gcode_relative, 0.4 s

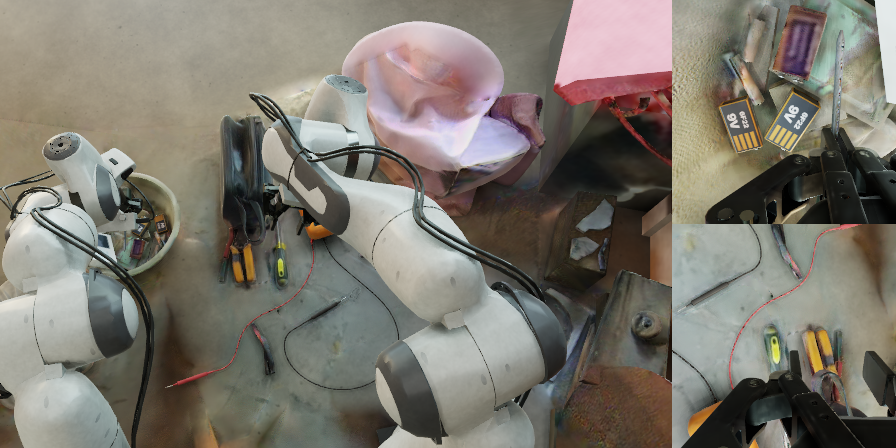R 452 -66 262, -27 40 -88, 23 91 34, 50. L 634 308 57, 1 -1 -100, 11 99 -1, 5. Camera -10 -74 1315, 39 -8 -92, -20 -98 0

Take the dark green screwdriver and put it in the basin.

T1 G91 G1 X0.4 Y-0.2 Z0.0 A0.0 B0.0 C0.0 S49.9
T2 G91 G1 X0.2 Y-0.6 Z1.5 A0.0 B0.4 C0.1 S19.6
